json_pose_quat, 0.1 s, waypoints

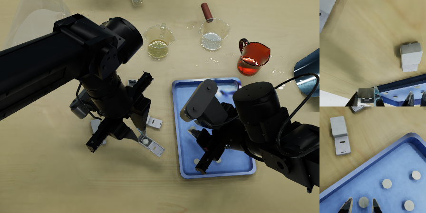R 254 -88 24, 38 56 -74, 82 -57 -1, 20. L 229 24 48, -29 -38 -88, 82 -58 -2, 17. Camera 2 12 711, 40 -4 -92, 0 -100 4
{"right": {"position": [0.254, -0.088, 0.024], "rotation": [0.174, -0.826, -0.430, -0.319], "gripper": 0.020}, "left": {"position": [0.229, 0.024, 0.048], "rotation": [0.107, 0.859, 0.448, -0.224], "gripper": 0.017}}

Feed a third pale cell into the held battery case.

{"right": {"position": [0.254, -0.088, 0.013], "rotation": [0.171, -0.823, -0.434, -0.323]}, "left": {"position": [0.230, 0.024, 0.049], "rotation": [0.108, 0.860, 0.447, -0.223], "gripper": 0.003}}
